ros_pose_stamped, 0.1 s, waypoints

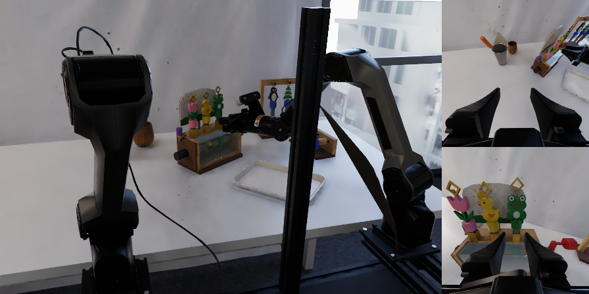R 497 -35 145, 85 52 -14, 52 -85 -1, 36. L 298 285 237, 75 -16 -65, -20 -98 1, 60. Camera -578 232 528, 90 -20 -40, -22 -98 0
right_pose: {position: {x: 0.4970, y: -0.0346, z: 0.1450}, orientation: {x: -0.726, y: -0.202, z: -0.632, w: 0.180}}
right_gripper: {position: 0.0360}
left_pose: {position: {x: 0.2977, y: 0.2853, z: 0.2375}, orientation: {x: 0.903, y: -0.091, z: 0.418, w: 0.045}}
left_gripper: {position: 0.0602}

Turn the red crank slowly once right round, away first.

right_pose: {position: {x: 0.4813, y: -0.0696, z: 0.1411}, orientation: {x: -0.792, y: -0.110, z: -0.573, w: 0.182}}
right_gripper: {position: 0.0523}
left_pose: {position: {x: 0.2978, y: 0.2859, z: 0.2373}, orientation: {x: 0.902, y: -0.097, z: 0.417, w: 0.047}}
left_gripper: {position: 0.0603}
